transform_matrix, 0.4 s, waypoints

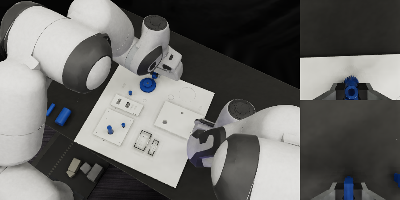R 447 -116 29, 0 0 -100, 12 -99 0, 10. L 565 210 50, 1 0 -100, 8 -100 0, 15. Camera 37 -89 1035, 38 23 -89, 52 -86 0
right matrix: 0.993 0.120 0.004 0.447 0.120 -0.993 0.001 -0.116 0.005 0.000 -1.000 0.029; gripper: 0.010
left matrix: 0.996 0.084 0.008 0.565 0.084 -0.996 -0.003 0.210 0.008 0.003 -1.000 0.050; gripper: 0.015

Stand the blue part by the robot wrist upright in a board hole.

right gripper: 0.000
left matrix: 0.997 0.083 0.007 0.565 0.083 -0.997 -0.002 0.210 0.007 0.003 -1.000 0.046; gripper: 0.000
